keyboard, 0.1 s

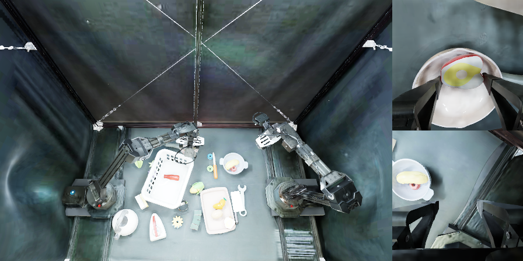R 360 1045 457, -7 99 13, 86 -1 51, 54. L -19 1225 504, -12 98 -13, -99 -11 5, 53. Camera 1247, 2 89 45, 100 -2 0

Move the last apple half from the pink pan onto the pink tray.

L> d4 r19 x41
